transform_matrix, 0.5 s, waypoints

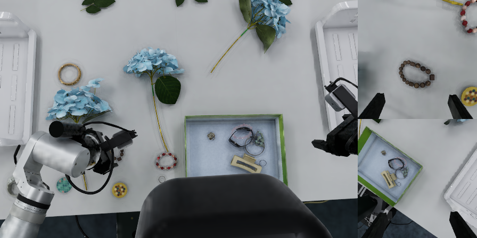R 261 -339 266, 22 24 -95, 57 -82 -7, 87. L 272 212 62, 11 -23 -97, -91 -41 0, 88. Camera 166 13 1055, 18 -1 -98, -6 -100 0
right matrix: 0.790 0.572 0.222 0.261 0.525 -0.817 0.236 -0.339 0.317 -0.069 -0.946 0.266; gripper: 0.087
left matrix: 0.401 -0.910 0.107 0.272 -0.880 -0.415 -0.233 0.212 0.256 -0.001 -0.967 0.062; gripper: 0.088

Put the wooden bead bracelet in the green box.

right matrix: 0.789 0.572 0.222 0.262 0.526 -0.817 0.236 -0.339 0.317 -0.069 -0.946 0.266; gripper: 0.088
left matrix: 0.409 -0.907 0.104 0.281 -0.874 -0.422 -0.242 0.193 0.264 0.008 -0.965 0.013
